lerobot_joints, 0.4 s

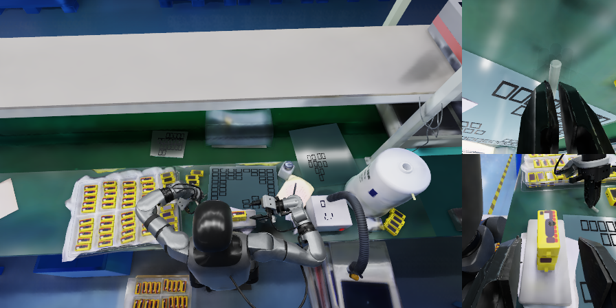R joints 13 -70 -14 -24 52 3 76, 154 -128 162, -3 93 -37, 100 2 -2, 46. L joints -85 62 -85 -12 95 -53 2, 274 89 25, 19 -30 -94, 84 55 -1, 7. Camera -144 -36 1176, 49 -2 -87, -4 -100 0
{"right_j1.pos": 13.4, "right_j2.pos": -70.4, "right_j3.pos": -13.9, "right_j4.pos": -24.4, "right_j5.pos": 52.2, "right_j6.pos": 2.6, "right_j7.pos": 76.1, "right_grip.pos": 58, "left_j1.pos": -84.5, "left_j2.pos": 62.5, "left_j3.pos": -85.0, "left_j4.pos": -11.6, "left_j5.pos": 94.5, "left_j6.pos": -53.4, "left_j7.pos": 1.6, "left_grip.pos": 8}

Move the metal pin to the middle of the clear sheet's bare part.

{"right_j1.pos": 13.4, "right_j2.pos": -70.5, "right_j3.pos": -13.9, "right_j4.pos": -24.4, "right_j5.pos": 52.2, "right_j6.pos": 2.6, "right_j7.pos": 76.1, "right_grip.pos": 58, "left_j1.pos": -85.1, "left_j2.pos": 55.3, "left_j3.pos": -82.6, "left_j4.pos": -7.0, "left_j5.pos": 85.6, "left_j6.pos": -55.1, "left_j7.pos": -8.8, "left_grip.pos": 0}
